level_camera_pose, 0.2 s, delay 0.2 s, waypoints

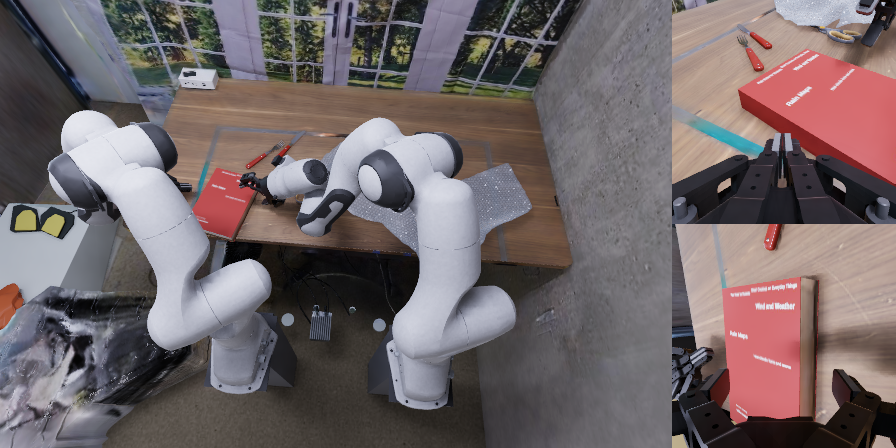R -256 1009 646, -65 71 25, 68 70 -23, 85. L -492 1038 687, 80 51 32, 38 -1 -93, 2. Camera 1095, 1 88 47, 100 -1 0
R436752411435571525568570477085 L377759422580551532538499407002

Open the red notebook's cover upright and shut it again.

R433754410432570523566572479085 L377762422580550532538499408001
